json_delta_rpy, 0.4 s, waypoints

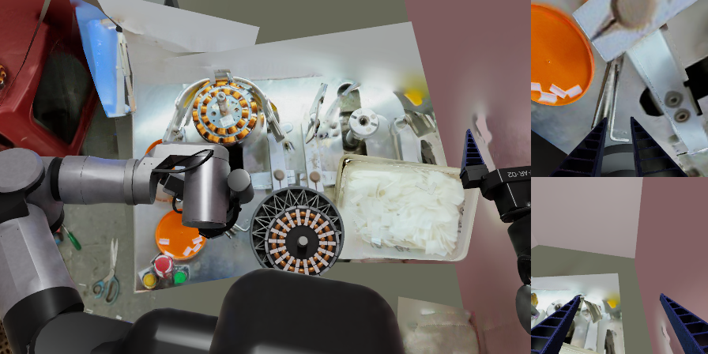R 438 -312 280, 93 26 -27, 28 -96 2, 103. L 265 118 23, 1 0 -100, 96 -28 1, 31. Camera 136 16 1036, 21 4 -98, 17 -98 0

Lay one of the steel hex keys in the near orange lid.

{"left": {"position": {"x": -1.1, "y": 0.0, "z": -12.5}, "rotation": {"roll": 0.0, "pitch": 0.2, "yaw": -0.1}}}
